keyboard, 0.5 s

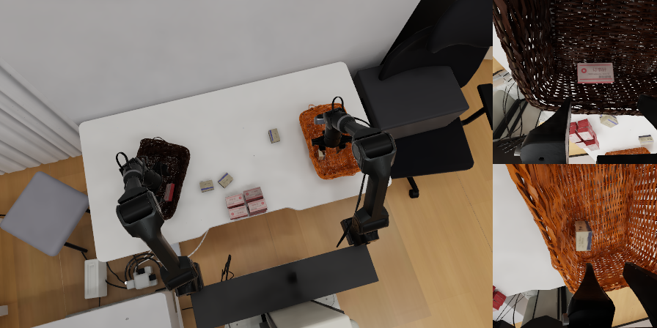R 319 1304 457, 13 98 -18, 99 -13 4, 43. L -305 1309 313, 24 97 -5, 13 2 99, 91. Camera 1428, 0 96 29, 100 0 0

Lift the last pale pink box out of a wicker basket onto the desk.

R> x1 L> d2 f55 i1
